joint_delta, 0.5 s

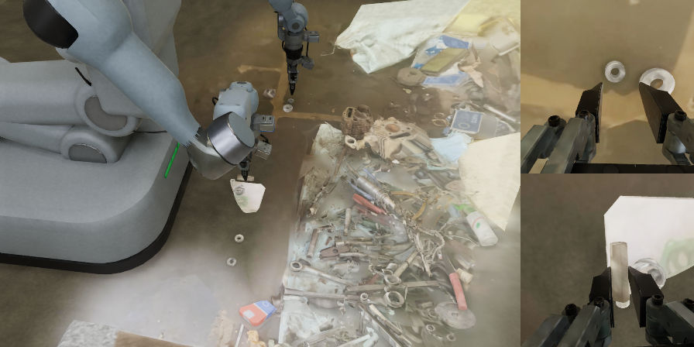R joints -21 86 -74 80 132 3 70, 221 108 42, 0 1 -100, -3 -100 -1, 16. L joints -7 -28 108 -57 -113 30 10, 337 589 60, 0 0 -100, 13 -99 0, 33. Camera 386 -845 1000, -9 71 -70, 99 11 -1

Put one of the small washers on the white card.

R489508493467492487476484 L567454495574476475532501
